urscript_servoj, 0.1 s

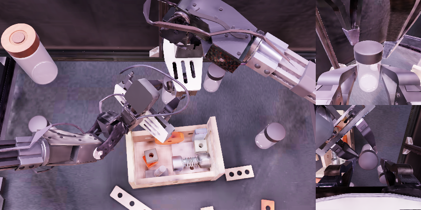R joints -31 32 -40 1 96 142, 267 -29 201, -1 4 -100, 100 10 0, 52. L joints 20 18 27 -40 -37 28, 267 -25 149, 69 -69 -23, -71 -70 -3, 36. Camera -6 5 752, 36 0 -93, 0 -100 0
servoj([-0.5422, 0.5550, -0.7061, 0.0206, 1.6790, 2.4852]) # right
rq_move(4) # right
servoj([0.3408, 0.3071, 0.4669, -0.7020, -0.6475, 0.4917]) # left
rq_move(82) # left

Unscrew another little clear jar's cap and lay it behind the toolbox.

servoj([-0.5398, 0.5568, -0.7026, 0.0200, 1.6759, 2.4854]) # right
rq_move(0) # right
servoj([0.3422, 0.3061, 0.4691, -0.7005, -0.6455, 0.4907]) # left
rq_move(255) # left
